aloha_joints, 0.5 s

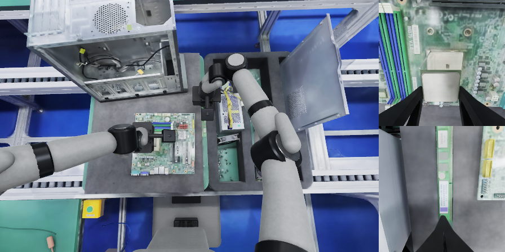R joints -55 12 -47 -44 -40 -72 -79, 516 -96 30, -21 -1 -98, 2 100 -1, 0. L joints -92 39 -107 -110 45 42 -27, 373 118 62, 0 -3 -100, -100 -1 0, 39. Torso joints 671. Base. Camera 260 -39 770, 23 1 -97, -1 -100 -1
[-1.607, 0.679, -1.875, -1.913, 0.779, 0.739, -0.470, 0.44, -0.969, 0.206, -0.821, -0.761, -0.699, -1.262, -1.380, 0.00, 0.671, 0.000, 0.000, 0.000]

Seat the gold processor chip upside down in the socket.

[-1.571, 0.661, -1.876, -1.893, 0.775, 0.739, -0.446, 0.39, -0.970, 0.206, -0.821, -0.761, -0.699, -1.266, -1.377, 0.00, 0.671, 0.000, 0.000, 0.001]
